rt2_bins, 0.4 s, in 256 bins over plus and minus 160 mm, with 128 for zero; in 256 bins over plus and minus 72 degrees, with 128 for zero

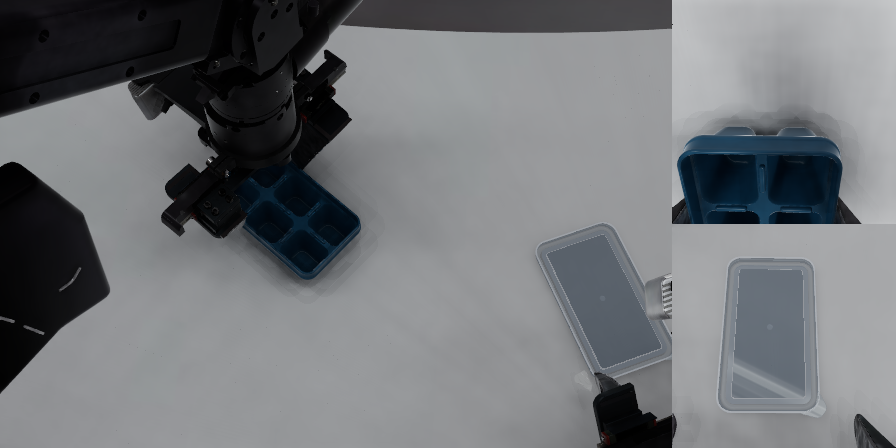R 263 -238 51, 59 25 -77, 40 -91 1, 87. L 386 51 33, 0 0 -100, 78 -62 0, 64. Camera 72 -24 684, 41 3 -91, 7 -100 0

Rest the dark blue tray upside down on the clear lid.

0 135 135 134 139 133 127 0 128 127 146 126 127 128 106
